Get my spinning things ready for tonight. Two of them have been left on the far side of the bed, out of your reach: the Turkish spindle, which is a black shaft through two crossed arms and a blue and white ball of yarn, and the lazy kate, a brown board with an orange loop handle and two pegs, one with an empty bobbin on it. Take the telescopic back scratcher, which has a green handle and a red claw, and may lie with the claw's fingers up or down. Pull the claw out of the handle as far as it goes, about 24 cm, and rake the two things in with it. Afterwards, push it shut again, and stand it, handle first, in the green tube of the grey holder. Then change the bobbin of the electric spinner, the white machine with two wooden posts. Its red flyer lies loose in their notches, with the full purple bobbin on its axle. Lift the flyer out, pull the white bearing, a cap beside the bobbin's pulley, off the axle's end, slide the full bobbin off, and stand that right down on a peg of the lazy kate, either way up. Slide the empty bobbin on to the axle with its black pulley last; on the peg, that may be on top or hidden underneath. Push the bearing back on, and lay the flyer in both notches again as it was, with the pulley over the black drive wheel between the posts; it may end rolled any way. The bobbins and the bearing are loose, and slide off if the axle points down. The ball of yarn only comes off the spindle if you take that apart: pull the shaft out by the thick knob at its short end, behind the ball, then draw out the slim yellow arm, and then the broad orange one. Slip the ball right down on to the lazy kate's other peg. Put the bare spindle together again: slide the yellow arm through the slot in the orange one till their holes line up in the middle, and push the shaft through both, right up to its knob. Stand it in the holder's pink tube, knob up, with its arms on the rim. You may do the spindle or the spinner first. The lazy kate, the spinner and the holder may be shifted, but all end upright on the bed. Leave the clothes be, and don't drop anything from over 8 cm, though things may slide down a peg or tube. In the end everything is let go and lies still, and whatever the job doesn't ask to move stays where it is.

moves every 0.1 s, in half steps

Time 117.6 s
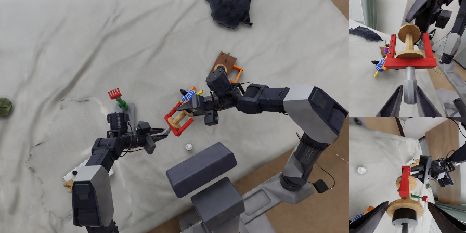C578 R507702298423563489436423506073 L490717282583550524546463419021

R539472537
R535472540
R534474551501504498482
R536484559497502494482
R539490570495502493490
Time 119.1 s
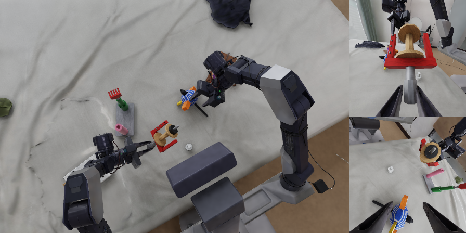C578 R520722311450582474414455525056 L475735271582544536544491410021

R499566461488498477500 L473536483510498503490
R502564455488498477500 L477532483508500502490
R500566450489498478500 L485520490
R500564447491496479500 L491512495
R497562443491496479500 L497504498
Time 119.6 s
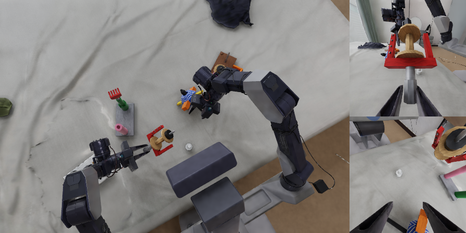C578 R520737301466588467407475528056 L471740269582543538544496410021

R497538464493498487500 L499502497
R496538461493496487500
R496544454494498485500
R492552441493498484500
R493554434494496483500
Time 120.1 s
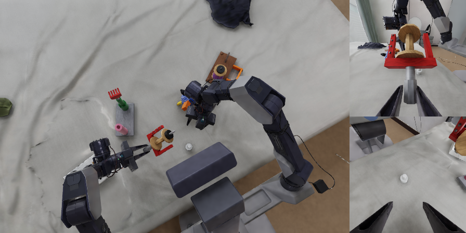C578 R519748291478590463405488528056 L471740269582543538544496410021

R491546442494496485500
R490534451496496491500
R494528462497498494500
R496520470497498494500
R497516476
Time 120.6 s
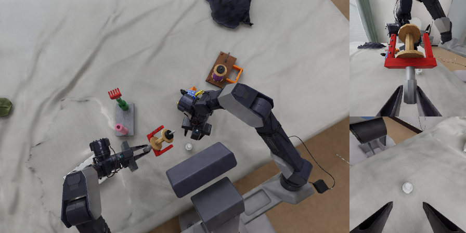C578 R517755282485590460404496527056 L471740269582543538544496410021

R496512477
R496510482499500497500
R498510483
R498510483
R498510483499498497500
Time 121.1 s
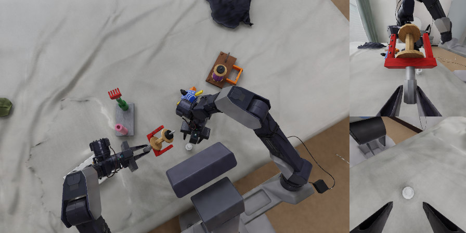C578 R517757278486590459404497527056 L471740269582543538544496410021

R498508483
R498506487
R498504495
hold
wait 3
R497514494
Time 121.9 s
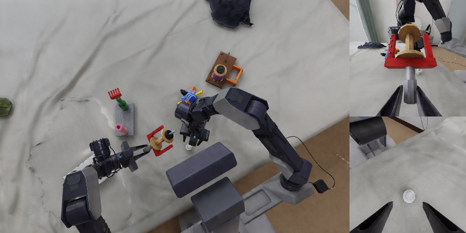C578 R516758276487590459404498527056 L471740269582543538544496410021

R494528485501500498500
R499524486
R500522484
R497522489
R497522489501500498500
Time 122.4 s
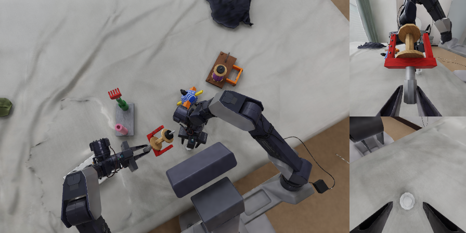C578 R515763274487591460404498527056 L471740269582543538544496410021

R501516489
R499512490
R498512492
R498514492
R499516493
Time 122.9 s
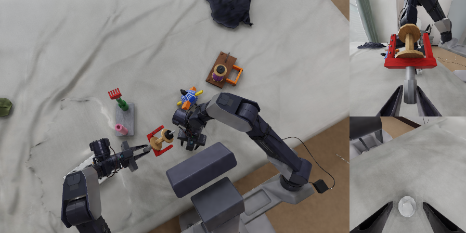C578 R514767272488591460404499527056 L471740269582543538544496410021

R499514493
R501508494501500498460
R500504496501500498460
R499500497500500500460
R500500500500500500471
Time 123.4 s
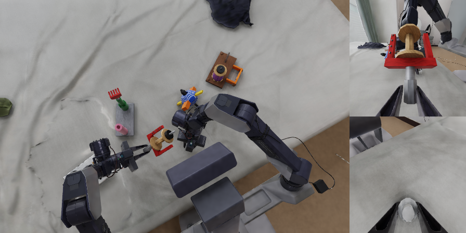C578 R514768271489591461404500527029 L471740269582543538544496410021

R500500500500500500471
R500500500500500500471
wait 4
R500466509498500503490
R499430518495500509490
R496402544490500522490
R494390568489502533490
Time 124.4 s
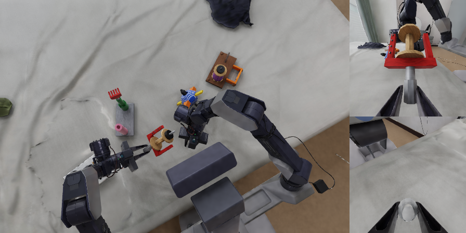C578 R515757274483587454403494525029 L471740269582543538544496410021

R497392583489506533490
R498392581486504533490
R494396570485502535490
R492400560486504533490
R486406538484504532490
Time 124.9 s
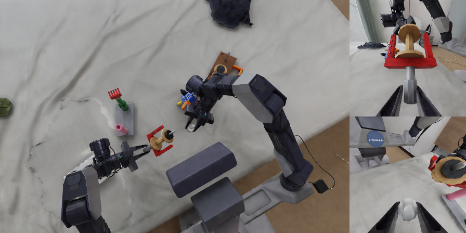C578 R513732288459570442409470528029 L471740269582543538544496410021

R482410524483502534490
R477416504485502535490
R473422492486502533490
R472422480485500535490
R471424475483500534490
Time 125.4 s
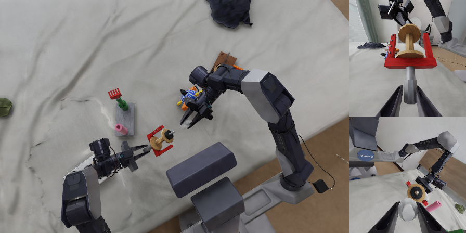C578 R507713287440545433422450536029 L471740269582543538544496410021

R476454478490498522490
R483482486497498510490
R487496491
R487498491497500505490
R487498491497500505490
